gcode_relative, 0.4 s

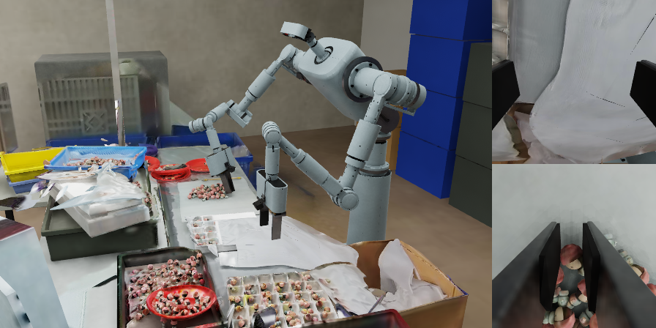R 403 -168 31, -22 27 -94, 76 65 1, 16. L 456 407 134, 1 -1 -100, 1 -100 1, 88. Camera 999 1680 857, -32 -88 -34, -94 34 0

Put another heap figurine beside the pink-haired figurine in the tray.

T1 G91 G1 X5.1 Y2.2 Z18.2 A0.0 B0.0 C0.0 S13.5
T2 G91 G1 X0.0 Y0.0 Z0.0 A0.0 B0.0 C0.0 S87.6
